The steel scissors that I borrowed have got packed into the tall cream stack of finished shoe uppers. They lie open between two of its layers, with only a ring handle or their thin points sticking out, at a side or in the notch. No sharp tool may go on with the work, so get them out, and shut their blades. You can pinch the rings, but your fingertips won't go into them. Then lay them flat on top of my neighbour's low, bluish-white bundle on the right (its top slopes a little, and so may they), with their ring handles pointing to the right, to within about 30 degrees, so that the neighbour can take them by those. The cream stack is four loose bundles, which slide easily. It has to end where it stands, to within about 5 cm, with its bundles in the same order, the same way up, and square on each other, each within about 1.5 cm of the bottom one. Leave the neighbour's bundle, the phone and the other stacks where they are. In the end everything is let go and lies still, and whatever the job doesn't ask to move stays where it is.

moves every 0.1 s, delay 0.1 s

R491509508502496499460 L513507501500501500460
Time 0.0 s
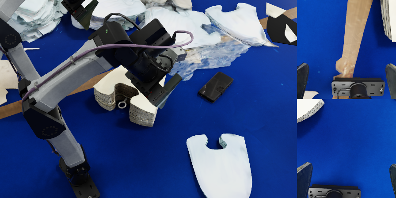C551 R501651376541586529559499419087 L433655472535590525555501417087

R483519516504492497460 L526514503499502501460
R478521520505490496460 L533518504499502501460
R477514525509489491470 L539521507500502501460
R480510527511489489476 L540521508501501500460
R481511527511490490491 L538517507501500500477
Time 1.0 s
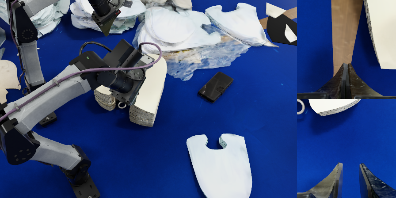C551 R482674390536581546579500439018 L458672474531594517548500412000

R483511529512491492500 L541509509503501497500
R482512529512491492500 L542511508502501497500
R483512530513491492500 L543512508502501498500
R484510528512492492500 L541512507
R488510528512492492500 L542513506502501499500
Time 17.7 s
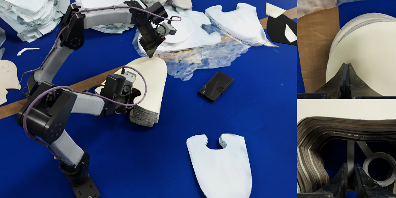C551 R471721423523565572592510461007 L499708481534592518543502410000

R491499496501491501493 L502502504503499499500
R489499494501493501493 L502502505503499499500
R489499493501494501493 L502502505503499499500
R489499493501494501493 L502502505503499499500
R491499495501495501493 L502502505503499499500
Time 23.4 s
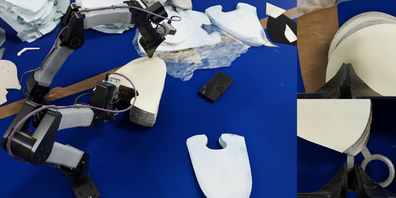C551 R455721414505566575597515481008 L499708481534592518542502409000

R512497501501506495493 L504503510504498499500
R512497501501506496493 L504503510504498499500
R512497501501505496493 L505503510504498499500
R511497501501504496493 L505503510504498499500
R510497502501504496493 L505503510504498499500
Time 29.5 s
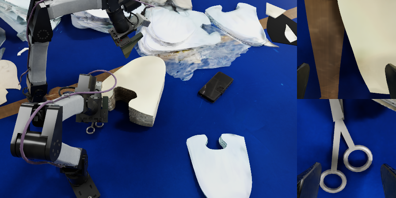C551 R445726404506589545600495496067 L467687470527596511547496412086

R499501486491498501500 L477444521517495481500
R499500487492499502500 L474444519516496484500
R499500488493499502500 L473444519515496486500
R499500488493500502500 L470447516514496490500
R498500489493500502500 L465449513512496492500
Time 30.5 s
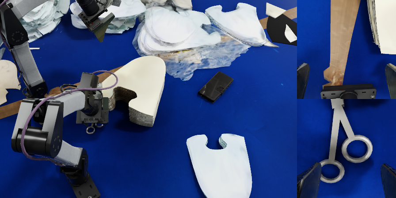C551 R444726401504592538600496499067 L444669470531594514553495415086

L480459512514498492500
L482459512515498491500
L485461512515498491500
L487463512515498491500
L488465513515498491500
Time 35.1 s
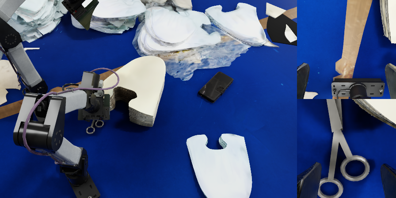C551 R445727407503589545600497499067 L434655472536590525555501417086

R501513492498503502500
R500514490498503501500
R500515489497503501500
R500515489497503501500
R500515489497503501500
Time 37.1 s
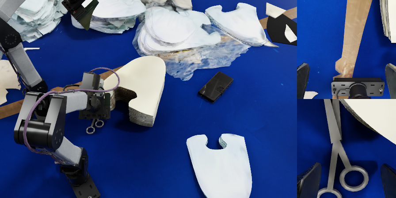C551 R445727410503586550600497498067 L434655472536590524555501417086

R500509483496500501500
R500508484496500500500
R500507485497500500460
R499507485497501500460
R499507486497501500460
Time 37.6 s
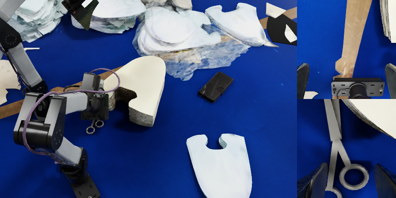C551 R445727409503586550600497499040 L434655472536590524555501417086

R500507487496501500472
R500507489496501500478
R500508489496501501495
R499507489496501501500
R499507490496501501500
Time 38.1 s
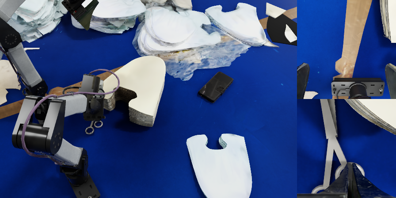C551 R445727408503586552600497499000 L434655472536590524555501417086

R499507491496501501500
R499507491495501501500
R499507491495501501500
R499507491495501501500
R499507491495500501500
R499507491495500501500
R499507491495501501500
R499507491495501501500
R499507491495501501500
R499502492495500501500
R499498493495500501500
R498496492494501501500
R497494490492502502500
R496494490491503502540
R496494491491503502540
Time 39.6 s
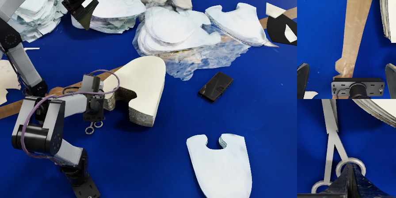C551 R445727406503588548600498499005 L434655472536590524555501417086

R496493496494503501540
R499493501496502500529
R500491507499502499525
R501491509501501499511
R501491511
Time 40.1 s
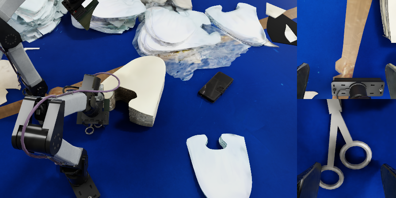C551 R444728402501592540600500497067 L434655472536590524555501417086

R501491512
R501492511
R501495507
R501499502
hold
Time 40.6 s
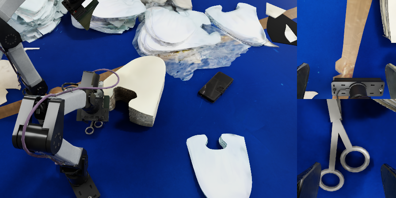C551 R444726404502591542600499496067 L434655472536590524555501417086

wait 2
R500502501
R500505501
R500507501
R500508501
R500508502
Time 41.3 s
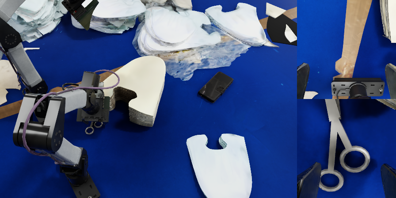C551 R444727404502592540600499496067 L434655472536590524555501417086

R500510503
R500511500
R500513497
R500512496
R500512496
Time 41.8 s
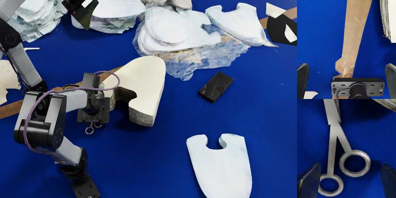C551 R444729404502592540600499496067 L434655472536590524555501417086

R500512496
R500500500500500500500
R500500500500500500500
hold
hold
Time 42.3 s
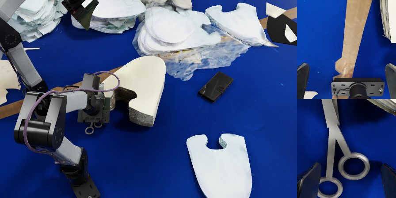C551 R444729405503591542600499496067 L434655472536590524555501417086

hold
R500502499
R500504499
R500504499500500500460
R500504499500500500460
R499504499500500501460
R499503499500500501461
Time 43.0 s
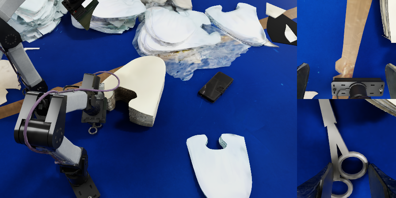C551 R445729405504591542600498496039 L434655472536590524555501417086

R499504499500500501461
R499504499500500501461
R499503499
R499503499
R499503499
R499503499
R499503499
R499503499
R499503498
R499503499
R497497498
R496490497
R493478496
R491465496
R493450498
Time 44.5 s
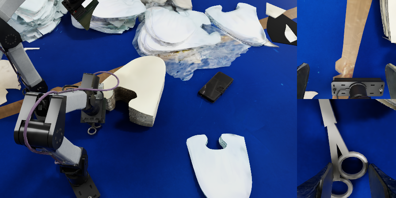C551 R443728403503592540600499496039 L434655472536590524555501417086

R498442499
R504439494
R508439487
R521447479498499499490
R533455473498498498490
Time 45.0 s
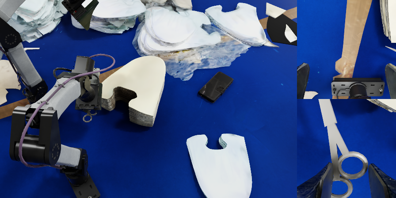C551 R445705405504590543600499494039 L434655472536590524555501417086

R538468469497495498490
R535475471498492498490
R531479475499490499490
R531481478501489499490
R532482480502488498490
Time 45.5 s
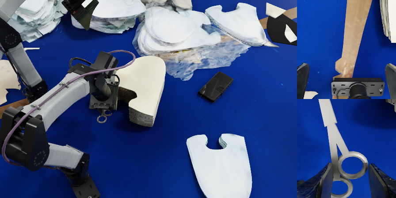C551 R462697395507592539600496491039 L434655472536590524555501417086

R531484482502488498490
R531488482501488498490
R531489482501488498490
R531490482502488498490
R532491482502488498490
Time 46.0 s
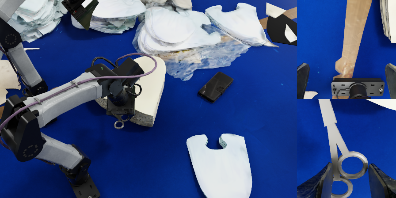C551 R478695387508592538600493495039 L434655472536590524555501417086

R533492482502488497490
R532493483503488497490
R532493483503489497490
R533493483503489497490
R533493483503489497490
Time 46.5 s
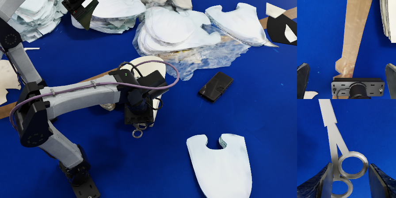C551 R494695379509592538600490501039 L434655472536590524555501417086

R533493483503490497490
R533493483503490497490
R532492484503490497490
R532493483503490497490
R532494482503491498490
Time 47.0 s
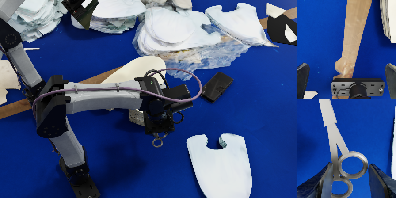C551 R510696370510592538599486507039 L434655472536590524555501417086

R530495483503491498490
R531497483503492498490
R530498483503492499490
R527498484503493499490
R528499483503494499490
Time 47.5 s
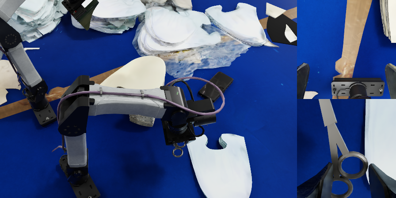C551 R524697363511592538598483511039 L434655472536590524555501417086

R527500483503494499490
R525500484504494500490
R526501483504494500490
R526502483504494500490
R524501484503495500490
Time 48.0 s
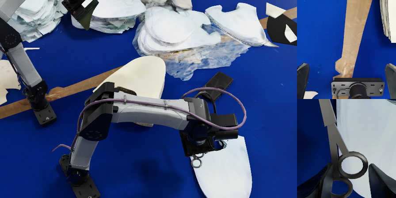C551 R538700355512592537597481515039 L434655472536590524555501417086

R525502484503495501490
R525502483503495501490
R523502484504495501490
R519504483504496502490
R515503485504496502490
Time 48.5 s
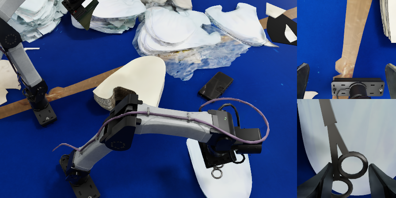C551 R554704346514592537596478518039 L434655472536590524555501417086

R513502488504496502490
R508502491504496503490
R503504494504496503490
R498505496504497503490
R495506498504497504490
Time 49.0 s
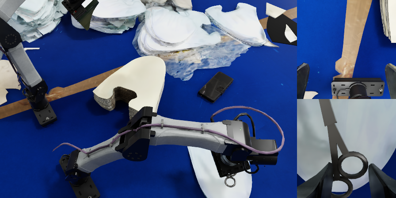C551 R562707342514592537595477520039 L434655472536590524555501417086

R497505498504498503490
R498504498505498502490
R497505497505498502490
R499503496504498502490
R499502497504498501490
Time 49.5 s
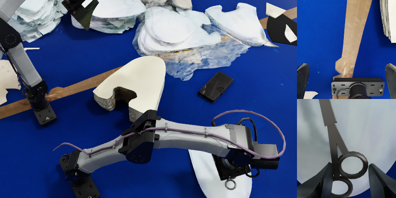C551 R563710341513592537595478521039 L434655472536590524555501417086

R497500499504498501490
R494498500504499502490
R493498500504499502490
R494498500504499502490
R493498500504499502490
R493498500504499502490
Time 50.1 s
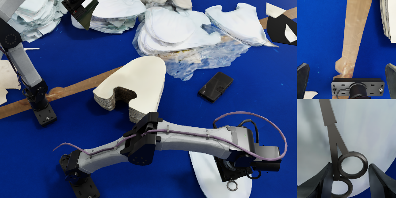C551 R564710341513591538595477522039 L434655472536590524555501417086

R495498500503499502490
R496499501
R498499502
hold
hold
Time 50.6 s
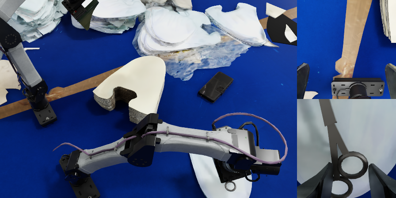C551 R562710341511591541595478522039 L434655472536590524555501417086

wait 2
R501504500
R501507500
R501508500
R501511500
R501513500
R503513500
R505511500
R507509500499500496490
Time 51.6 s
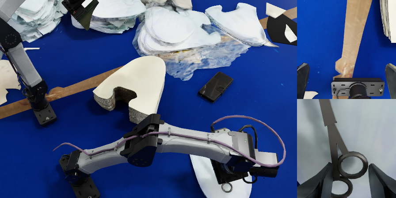C551 R561714341508591541596482522039 L434655472536590524555501417086

R508507499499500496490
R508506499499500496490
R508505499499500495490
R507508500499500496490
R505509500499500496490
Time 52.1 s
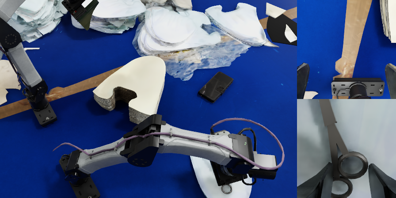C551 R561717341508591541596482522039 L434655472536590524555501417086

R507505500499500495490
R507505500499500495490
R500500500500500500490
R500500500
hold
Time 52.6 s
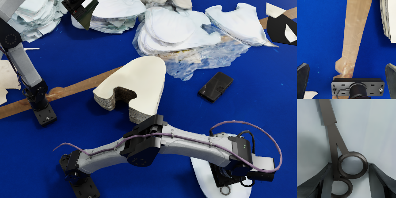C551 R561719341508591541596482522039 L434655472536590524555501417086

hold
R500500500500500500515
R500501500500500500515
R500501500500500500514
R503501500
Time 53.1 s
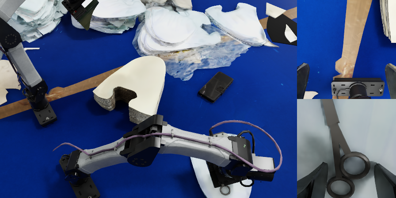C551 R560719341507591542596483522052 L434655472536590524555501417086

R503501500
R503501500
R503501500
R503490500
R503480499
R495469501
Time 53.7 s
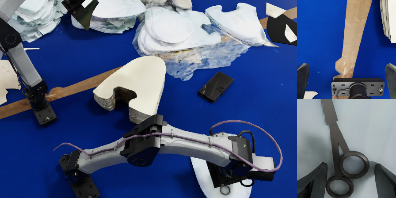C551 R562717341509591541596480522053 L434655472536590524555501417086

R480465503500502502500
R462462505500503505534
R453450506500505503534
R450438507500506501521
R451435507500507499500
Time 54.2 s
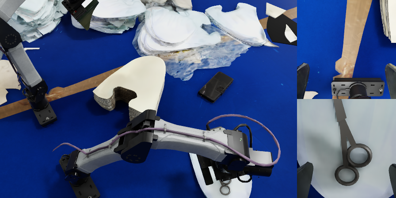C551 R553707342509591542596481520086 L434655472536590524555501417086

R463454506500506500500
R473475505500504503500
R482490504500503504500
R484496503500503505500
R485496503500502505500
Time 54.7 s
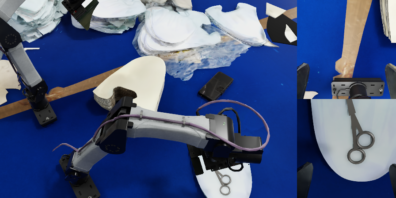C551 R548697342514590541596478517086 L434655472536590524555501417086

R485495503500502505500
R487494502500502503500
R491493501
R495493500
R499493500
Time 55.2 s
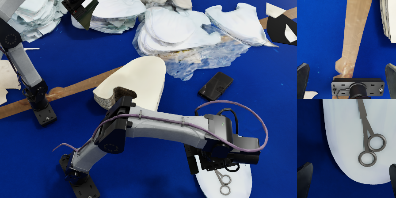C551 R544697343510590541597482514086 L434655472536590524555501417086

R500496500
hold
hold
hold
hold
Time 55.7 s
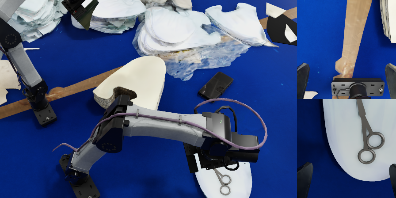C551 R544695343511590541597481514086 L434655472536590524555501417086

hold
hold
hold
hold
hold
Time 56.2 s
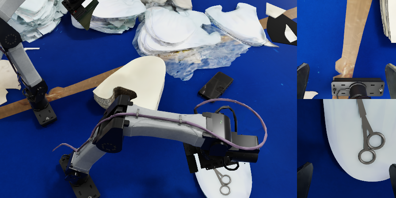C551 R544696343511590541597482514086 L434655472536590524555501417086

hold
hold
hold
hold
hold
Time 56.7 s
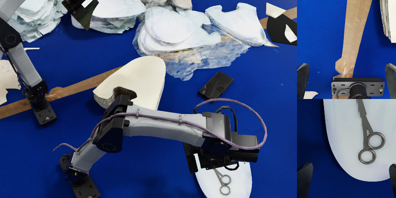C551 R544696343511591541597482514086 L434655472536590524555501417086

done
